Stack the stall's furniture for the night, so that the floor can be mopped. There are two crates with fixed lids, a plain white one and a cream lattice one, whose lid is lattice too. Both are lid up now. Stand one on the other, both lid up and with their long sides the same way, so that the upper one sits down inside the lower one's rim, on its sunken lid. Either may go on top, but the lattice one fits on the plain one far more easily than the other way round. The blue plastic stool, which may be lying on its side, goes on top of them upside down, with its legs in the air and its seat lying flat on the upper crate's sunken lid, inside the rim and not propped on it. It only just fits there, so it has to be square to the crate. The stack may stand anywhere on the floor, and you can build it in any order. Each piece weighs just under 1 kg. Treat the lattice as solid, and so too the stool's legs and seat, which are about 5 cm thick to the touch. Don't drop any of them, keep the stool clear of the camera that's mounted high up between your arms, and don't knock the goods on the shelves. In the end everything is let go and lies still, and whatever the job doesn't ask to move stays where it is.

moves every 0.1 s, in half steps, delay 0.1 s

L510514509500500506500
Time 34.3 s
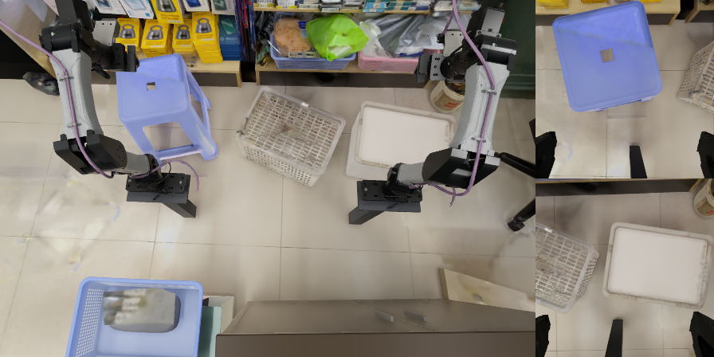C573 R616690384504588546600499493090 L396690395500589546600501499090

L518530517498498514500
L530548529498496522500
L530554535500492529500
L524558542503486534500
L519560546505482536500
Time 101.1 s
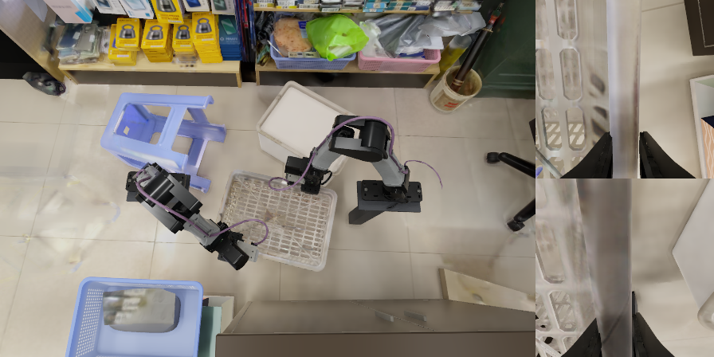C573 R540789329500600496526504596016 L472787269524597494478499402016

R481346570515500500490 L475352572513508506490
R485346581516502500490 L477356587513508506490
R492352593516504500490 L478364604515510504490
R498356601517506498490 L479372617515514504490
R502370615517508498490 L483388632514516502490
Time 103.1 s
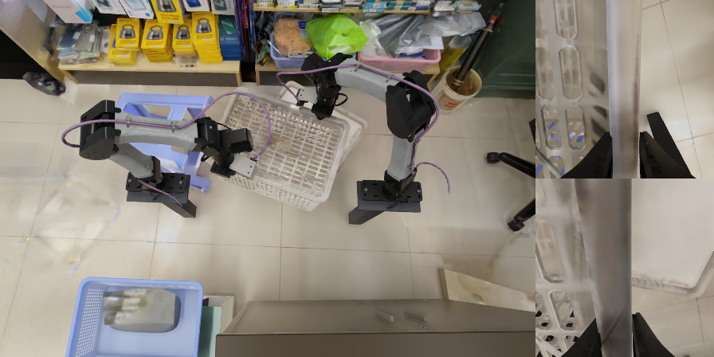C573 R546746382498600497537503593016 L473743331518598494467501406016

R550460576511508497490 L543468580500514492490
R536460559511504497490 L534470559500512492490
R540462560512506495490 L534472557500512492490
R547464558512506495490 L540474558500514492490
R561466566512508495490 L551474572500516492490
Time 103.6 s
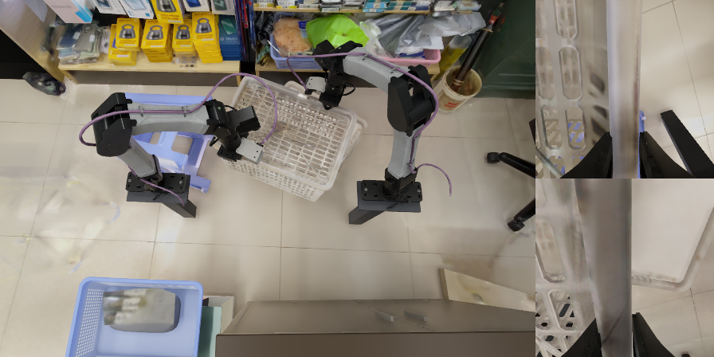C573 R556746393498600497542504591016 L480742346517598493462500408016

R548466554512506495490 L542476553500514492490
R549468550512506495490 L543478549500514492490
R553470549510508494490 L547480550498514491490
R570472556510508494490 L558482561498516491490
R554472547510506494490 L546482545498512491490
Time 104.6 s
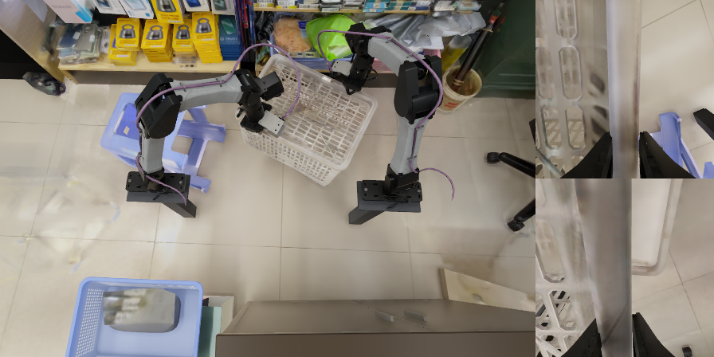C573 R578749409498600498551503586016 L497746370517598492452501412016

R549480550508506494490 L541490546496512493490
R555484556508506494490 L550492555496512493490
R545482547508506494490 L541492542496512491490
R535482538508504494490 L532492529494510492490
R526480534506502493490 L525488521494508492490
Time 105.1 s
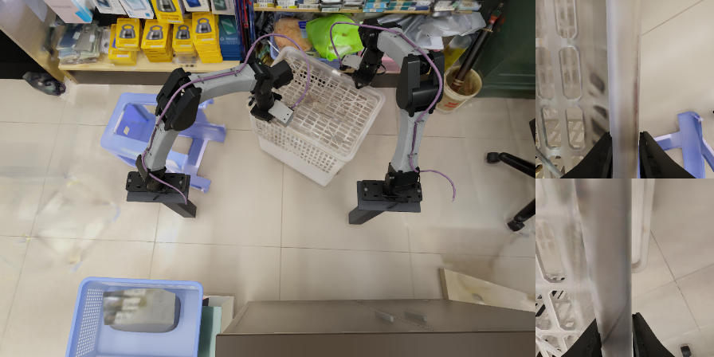C573 R586753416497600499555502584016 L503750381516598492449502414016

R526480536506502493490 L525488521494508492490
R522480533506500493490 L523490516494506492490
R518476526506500493490 L520486510494506492490
R517472523506500493490 L517482505494506492490
R515470521506500493490 L516480502494506492490
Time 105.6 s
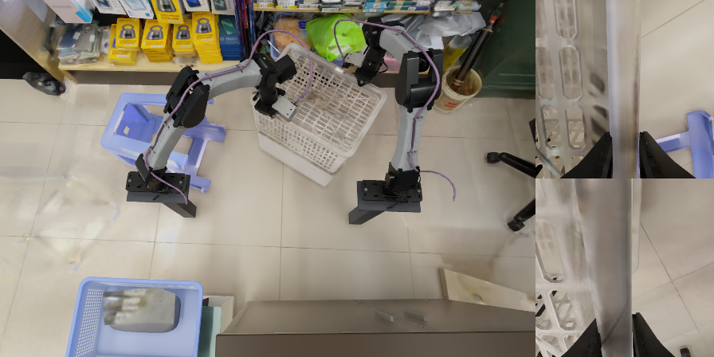C573 R589756421497600499556502583016 L506753386516598492448502415016

R515470521506500493490 L516480502494506492490
R515470521506500493490 L516480502494506492490
R515470521506500493490 L516480502492504492490
R512468516506500493490 L513478497492504492490
R509466513506500493490 L511476490492504492490
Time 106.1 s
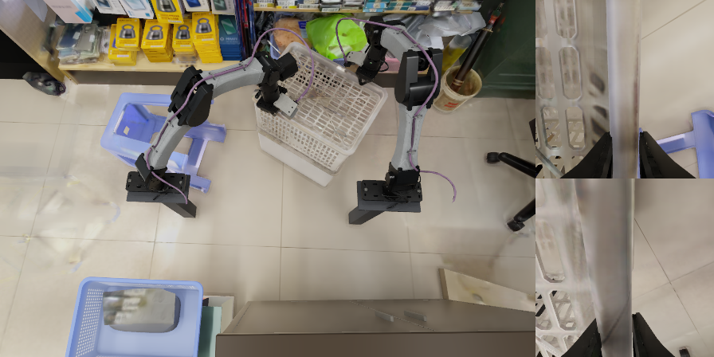C573 R590758423497600499557502582016 L507755389516598492447502415016

R506464510506498493490 L510474486492504492490
R506462508506498493490 L508472486492504492490
R506462510506498493490 L508472486492504492490
R506462510506498493490 L510472486492504492490
R506464508506498493490 L510474486494504492490
R504472507505498495490 L508478486494504492490
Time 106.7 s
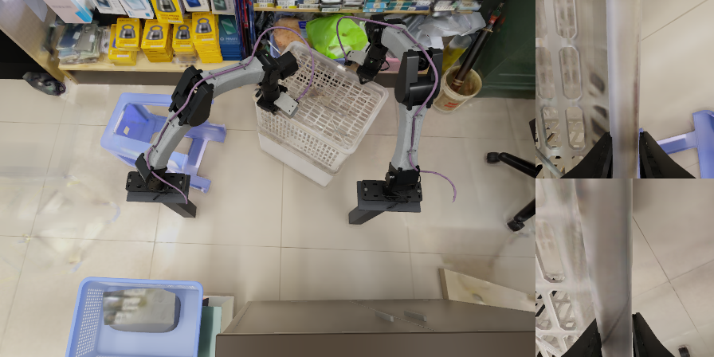C573 R591756423498600499557502582016 L507753390517598492447502415016

R504478507505498495490 L506484485494502492490
R502480509507498496490 L507484488495502495490
R501482513509498498490 L505486491497502495490
R500484515509498498490 L504486493
R500484515509498498490 L503488495
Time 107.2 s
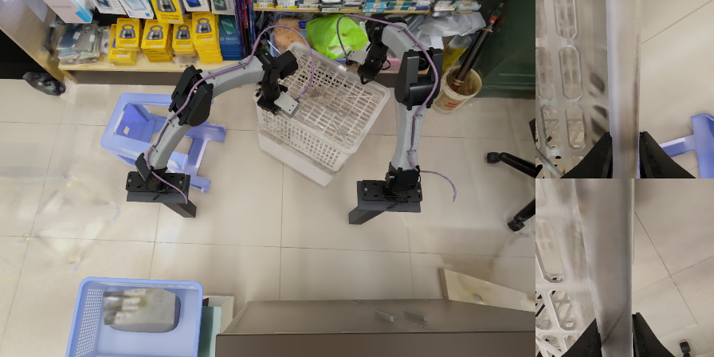C573 R591755422499600497557503582016 L508753389518598490446501416016

R498486514509498498490 L503488495
R499488512509498498490 L503488495
R499492512506498500490 L502492494
R497500512506498500490 L502496494
R497504512 L502498494
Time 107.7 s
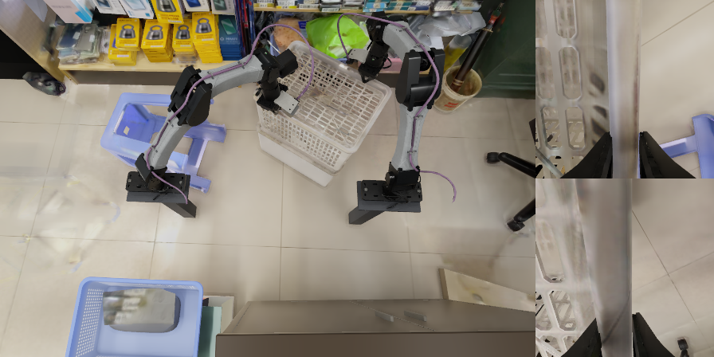C573 R591753422500600499557501582016 L508752389519598490446502416016

R497506512 L502500494
R497506510 L502500494
R499506510 L502500494
R500506508 L501500496
R500506506 L501500496
R501506504 L501500496
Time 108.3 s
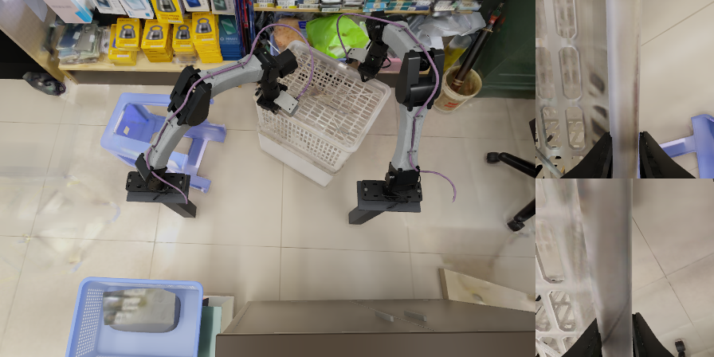C573 R591753423500600500556500583016 L508752389519598490447502415016

R503504505 L503500495
R501504502 L503500497
R504522499501504502490 L499516502500506500490
R505540495503508503490 L498530506501510502490
R507560496503508503490 L500550506501510502490
R510560501504506501490 L504560509504508501490
R516548509505506497490 L509560513505508497490
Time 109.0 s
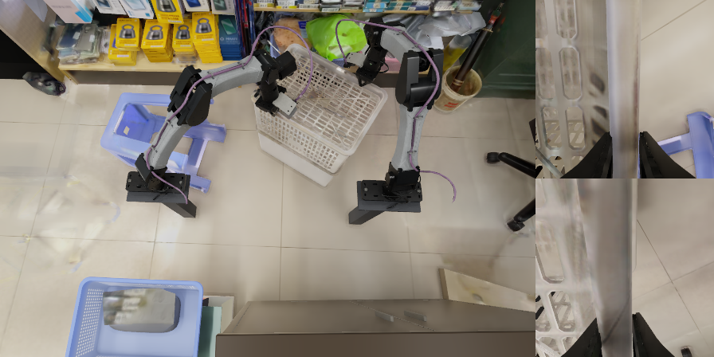C573 R589759421496600500557502582016 L506754388517598488446499416016

R518546511505506495490 L511562513505508497490
R518548509503506497490 L511560513504508499490
R517550507501506496490 L509558513504508499490
R515546504499506496490 L508554510504508501490
R514546502499506498490 L506552508502508501490
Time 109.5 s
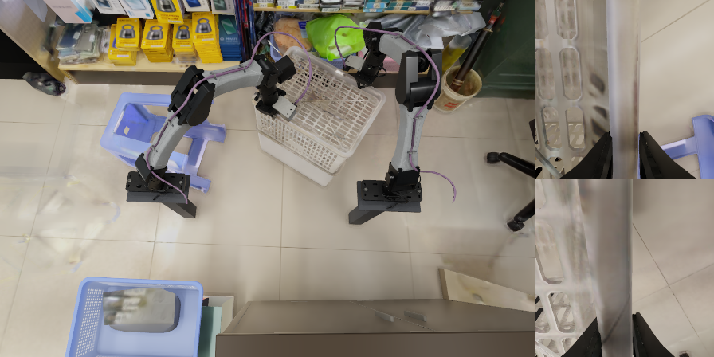C573 R590762422497600503557499582016 L506759389518598490446501416016

R515550500497506497490 L505552505502508501490
R513554497496506499490 L505556503501508502490
R513556497494506498490 L505556503501508502490
R514558495494506498490 L503556503501508502490
R512552495494506498490 L504550501501508502490
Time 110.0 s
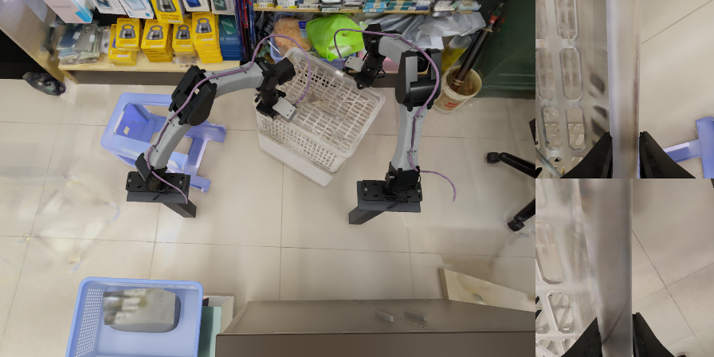C573 R590765423498600505557497582016 L507763389519598490446502416016

R512546493494506498490 L502544501501508502490
R512540493494506498490 L502538501501508502490
R512540493492506498490 L502538501501508502490
R512538493492506498490 L502536501501508502490
R512538493492506498490 L502534501501508502490
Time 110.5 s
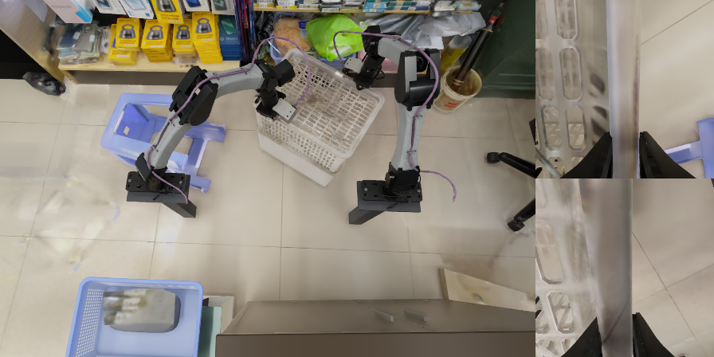C573 R590767423498600505557497582016 L507765389519598490446502416016

R512532493494506498490 L502530501501508502490
R513520491494506498490 L502520499501508502490
R513518491494504498490 L502518499503506503490
R511518490494504498490 L502518499503506503490
R508516492494504498490 L502516499503506503490
R506516491494502498490 L502516499503506503490
R503506495498502499540 L501504498502506501540
R500494500500500500540 L499490496502506501540
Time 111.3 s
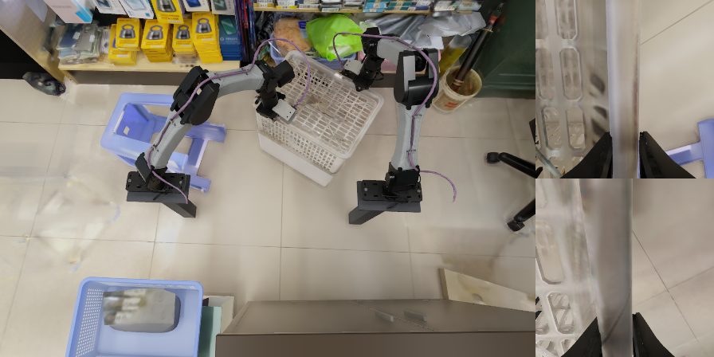C573 R590769426496600508557495582038 L509766388523597487440504420039

R502494492498500499531 L492492500501498502530
R500500500500500500500 L500500500500500500500
R500500500500500500500 L500500500500500500500
R503502490 L489502510501492504500
R509502484493500496500 L476506519503482513500
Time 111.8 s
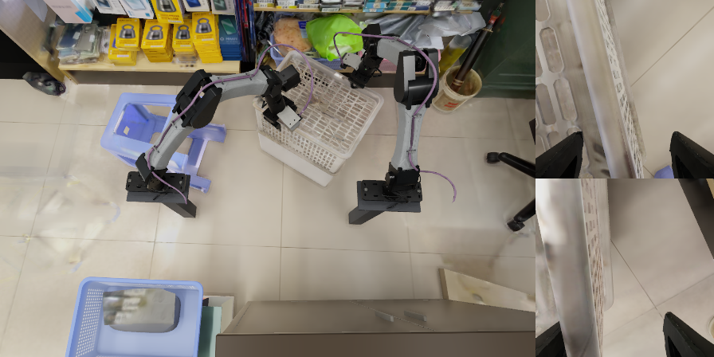C573 R587768431491598516557491582055 L517764380531593479427510433055

R513502481491502494500 L465510530503474519500
R514502479489502493500 L459512539504470522500
R514502477490502491500 L456512542506468522500
R514502477490502491500 L455512544506468524500
R514502477490502491500 L456514542506468524500
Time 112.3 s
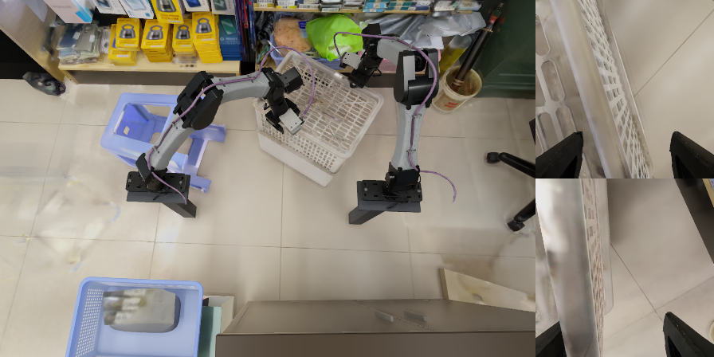C573 R587768432491598517557491582055 L518763379532592477425510435055

R514502479489502493500 L461512537506470522500
R512502478491500494500 L472510528506476518500
R510502480491500495500 L483508516505482514500
R505502483493500496500 L491504510504488509500
R502502486 L497502505503492505500
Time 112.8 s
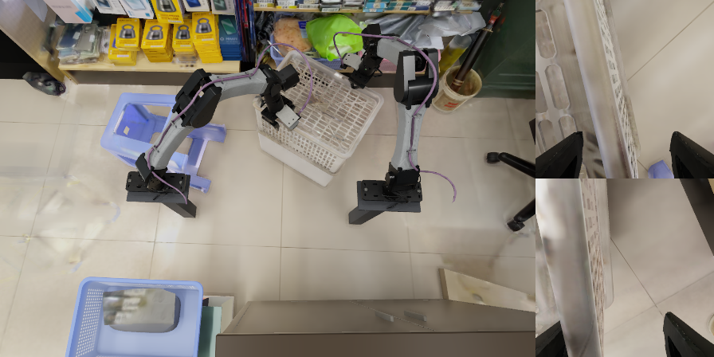C573 R588768430494599515558491581055 L513765383526595483432505427055

R500500492
R502500492
R500500494
hold
L503500497
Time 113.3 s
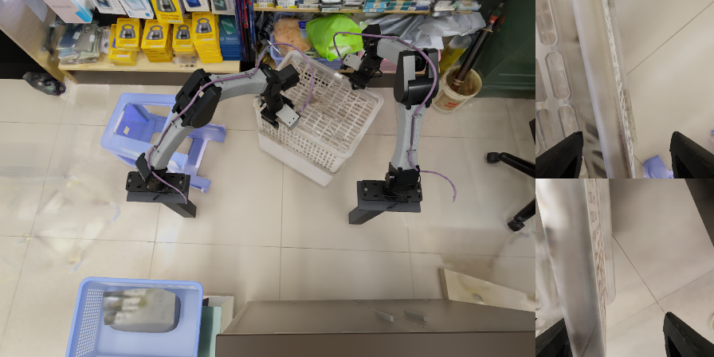C573 R589768429494599513558492581055 L512765384525595484434505425055

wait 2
R498472499 L502474499
R497444497 L502446499
R495408495 L502414499
R493372502506500502500 L501388498
R511364499513508512500 L472402497498488501500
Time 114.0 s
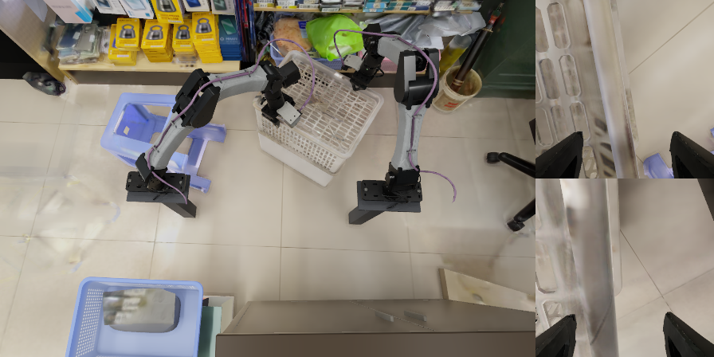C573 R589763427495599509558495582055 L514758385525595484434505425055

R528376487517516523500 L443424497497476503500
R531412477512516526500 L435448495495474505500
R545438471510522532500 L424474506495464505500
R545450471512524539500 L422492514497458503500
R527458478512518534500 L437496512499464502500
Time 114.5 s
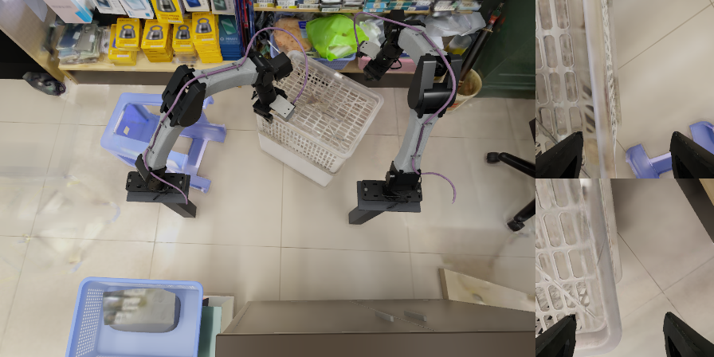C573 R599747420483597515569501573055 L500753382522596483448497415055

R527446491519518536509 L443492520502462499509
R530440496525520538509 L444492524505458497509
R520450493522516533505 L449492520504464499505
R531444492522518535509 L442494524504460499509
R536442495525520538509 L440498523504458499509
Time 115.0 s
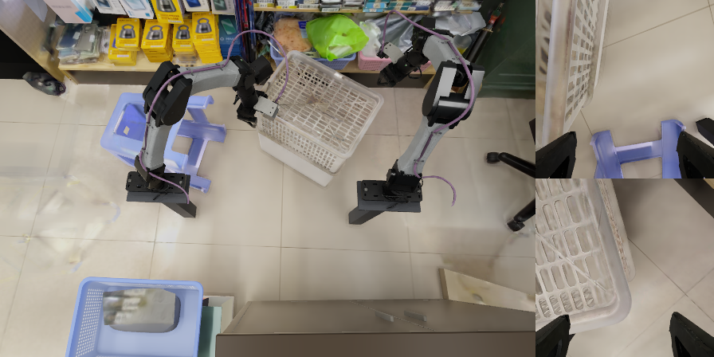C573 R607741416469592524578510562070 L488755383522597486468494405070

R526450495522516533505 L446498517502464499505
R534444490522518535509 L442498522504462499509
R538438489525518538509 L438502523504460499509
R527444491522514533505 L443500518504466501505
R537440485522516533510 L439500521504462501509
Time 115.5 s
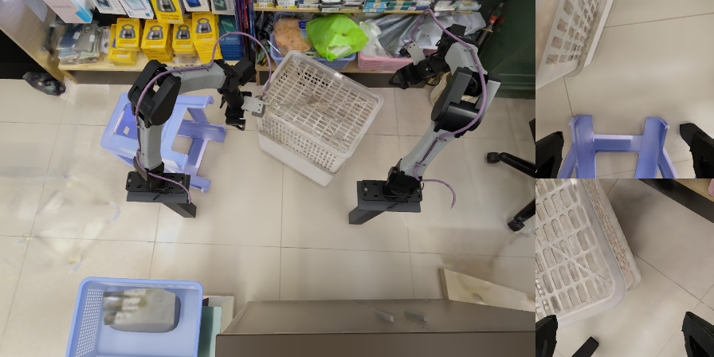C573 R617735412459584535584520550080 L475758384521597488489491401081

R538438481524516535509 L438502523504460501509
R528442481522512533505 L440502517504464501505
R536440474522514533500 L437502520504464501500
R540436474522514533500 L435502520504464501500
R536438474521512530500 L437502518503466503500
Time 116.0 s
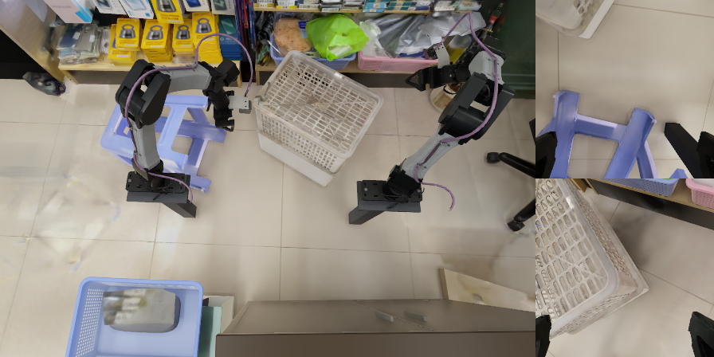C573 R629729406450572549586534538088 L462762386521597491513488402089

R542432474523514531500 L433504519503464503500
R546426477525514531500 L433504519503462503500
R544426481525512530500 L434504515503464503500
R549430478524516533500 L427504518503462505500
R547438478523516537500 L421506518503462505500
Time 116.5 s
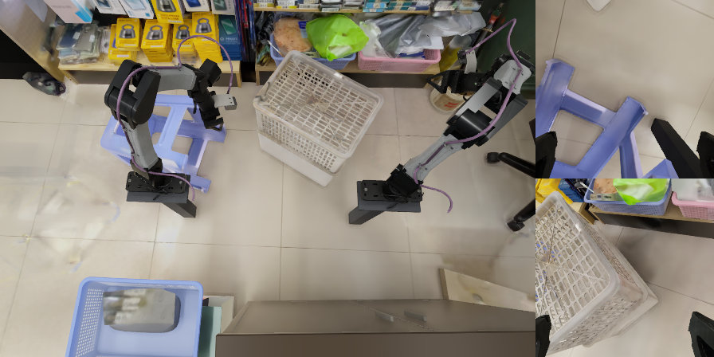C573 R641719400447559561584544530088 L449765388519598494536487408089

R538450481520514534500 L429504516503466505500
R531452485520516534500 L425506517503464505500
R523452490521516537500 L425506517503464505500
R520456493520516532500 L430504514503468505500
R515464500519510524500 L424504515502466507500
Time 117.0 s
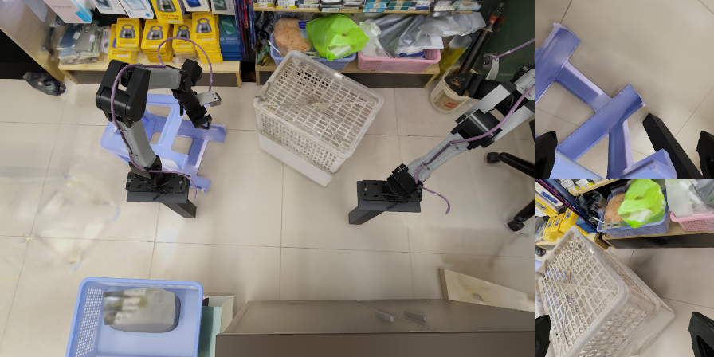C573 R648715396445546570578558523088 L435768390517598495555486418089

R507470506515506514500 L421504516502464507500
R499476510512502507500 L426504513502468507500
R502480509511502505500 L422508514502466509500
R502482509511502505500 L420510512500464508500
R502482509511502505500 L427512509500468508500
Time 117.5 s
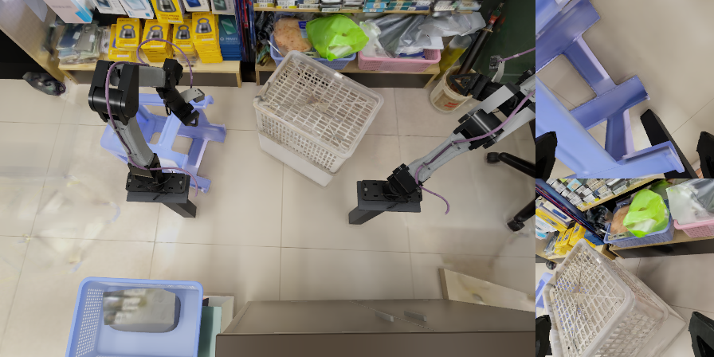C573 R649713396445541573576561523088 L420769394515599499574488434089

R500484506510500503500 L422520506498464508500
R501490504506500502500 L421530502494462509500
R501494502 L435530497494468509500
L436536497494466509500
L446534502495468509500
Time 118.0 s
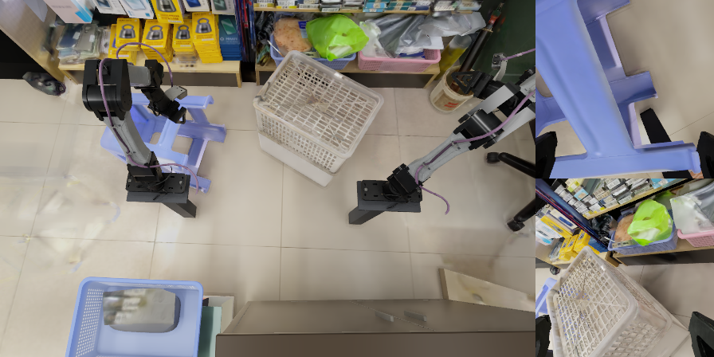C573 R649711397445538574575561525088 L408773396512599499586489450089

L444538501496468507500
L458526501496476507500
L472526505498480506500
L480526505498482506500
L480528505498482506500
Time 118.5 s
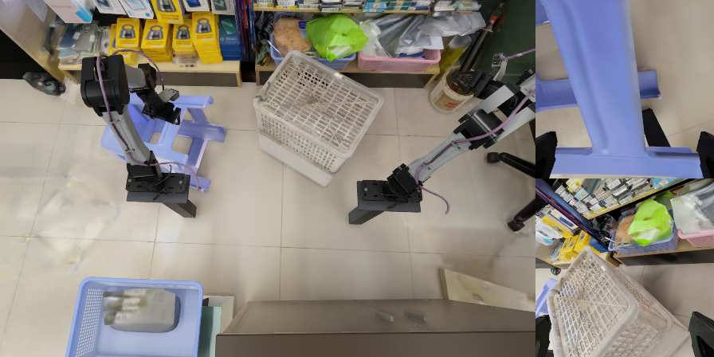C573 R649711397445538574575561525088 L402779395510599497593490464089

L478526504500482506500
L480520507500484506500
L482520506500486506500
L483520502499486504500
L482520504501486504500
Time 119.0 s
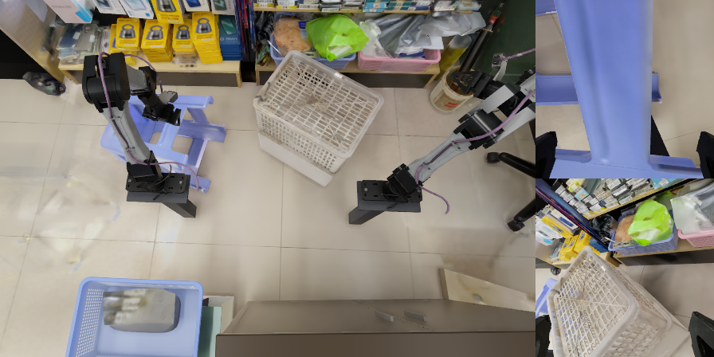C573 R649711397445538574575561525088 L400783396509600497595491471089

L482516504501488504500
L485512502501492504500
L488508499499494504500
L490504499499496504500
L490504497
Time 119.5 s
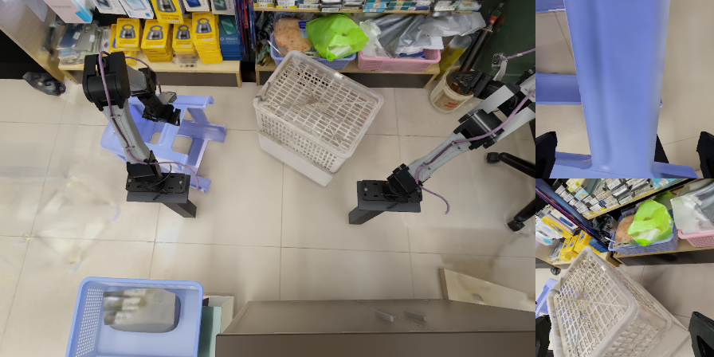C573 R649711397445538574575561525088 L399785397508600498596491475089

L490504497
L490504497
L490504497
L494502498
hold
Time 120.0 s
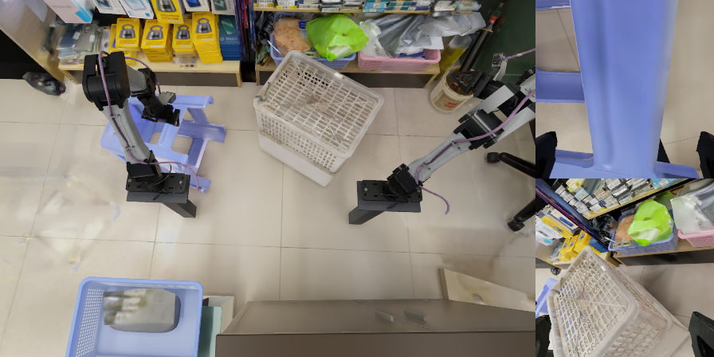C573 R649711397445538574575561525088 L398785396507600497597493476089

hold
hold
hold
L500512500
L502522501
L502536499
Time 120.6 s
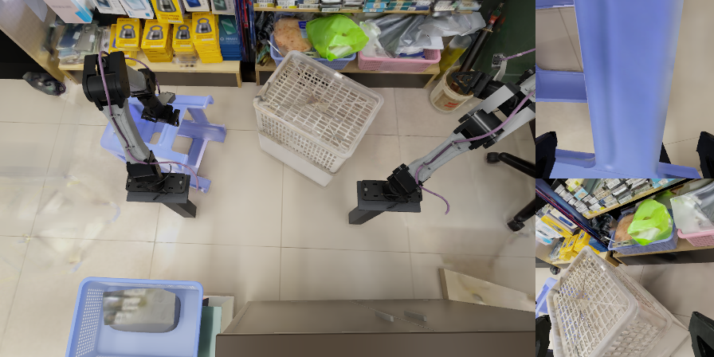C573 R649711396445538574575561525088 L398786396507600497597493476089

L502542501
L504546501
L506546502
L505540503
L505532503
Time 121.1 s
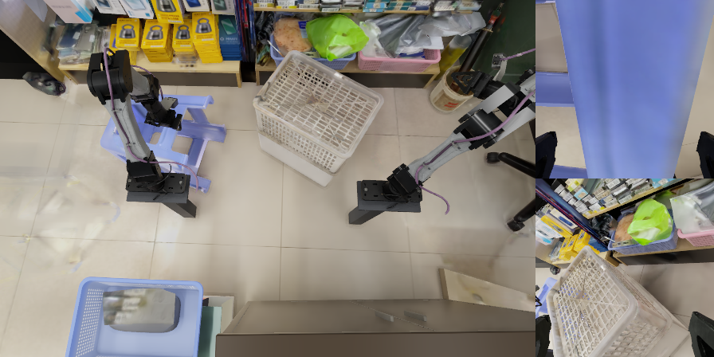C573 R649711396445538574575561525088 L398795396507600496597492477089

L505526503
L506522502
L506520502
L506518502
L506518500
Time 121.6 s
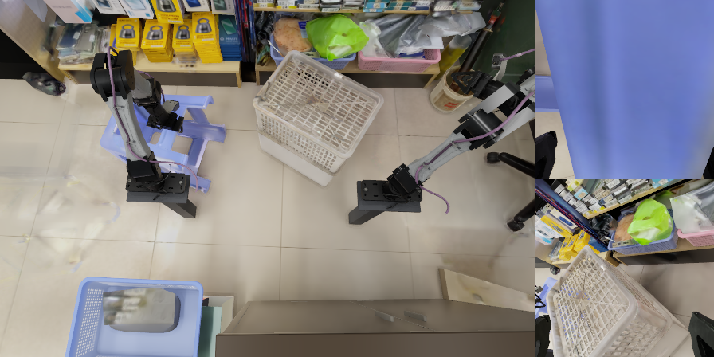C573 R649711396445538574575561525088 L398801396507600497597493477089

L506518500
L506512502
L506506502
L505500503
L505500503
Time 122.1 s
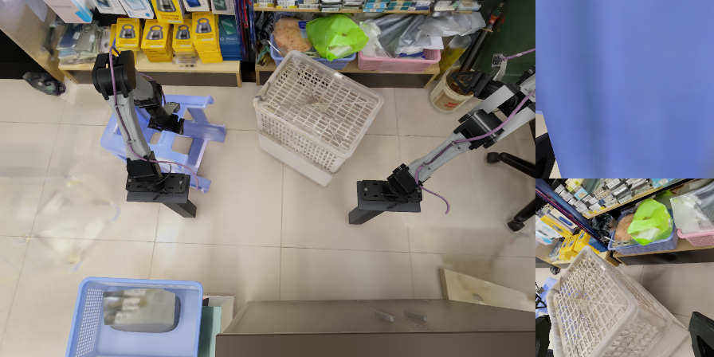C573 R649711396445538574575561525088 L398802396507600497597493477089

L506500502
L506500502
L506500502
hold
hold
hold
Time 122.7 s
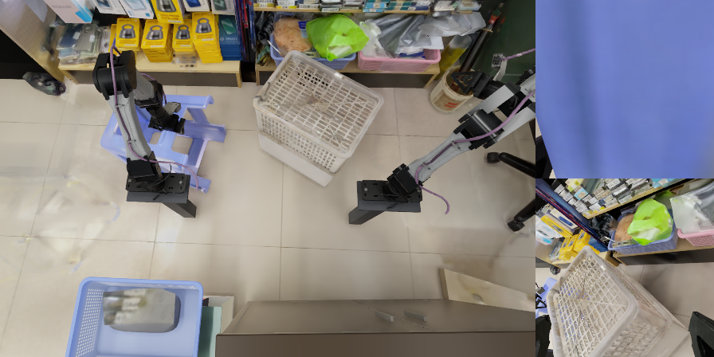C573 R649711396445538574575561525088 L399802396507600497597493476089

L500500500500500500460
L500500500500500500460
L500500500500500500460
L498500499500500500460
L498500499499500502460
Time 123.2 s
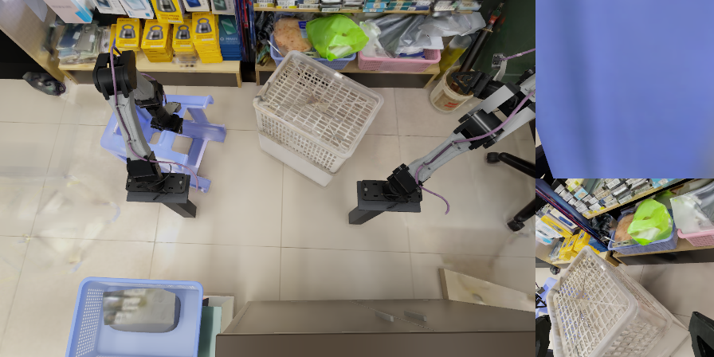C573 R649711396445538574575561525088 L399802396507600497597493476070

L498500499499500502460
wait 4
L497476497
L493452496500498500490
L487418494500494494490
L483384493497492487490
L472352503497484481490
L463336513497480479490
